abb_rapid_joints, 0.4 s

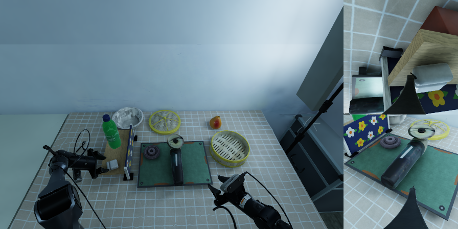R joints 33 39 -25 2 17 -2, 209 -158 205, 75 51 -43, 56 -83 0, 54. L joints 29 103 -69 -42 66 -59, 361 346 110, 33 -52 -79, 93 35 16, 62. Camera -109 44 925, 70 -4 -71, -4 -100 1
T_ROB_R: MoveAbsJ [32.8,39.1,-24.6,2.0,16.6,-2.0], vmax, fine, tool0;
T_ROB_R: g_MoveTo 54.3;
T_ROB_L: MoveAbsJ [28.6,103.0,-69.1,-42.1,66.0,-58.7], vmax, fine, tool0;
T_ROB_L: g_MoveTo 61.5;

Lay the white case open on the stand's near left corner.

T_ROB_R: g_MoveTo 54.8;
T_ROB_L: MoveAbsJ [28.3,105.4,-68.2,-44.5,66.1,-56.3], vmax, fine, tool0;
T_ROB_L: g_MoveTo 60.3;
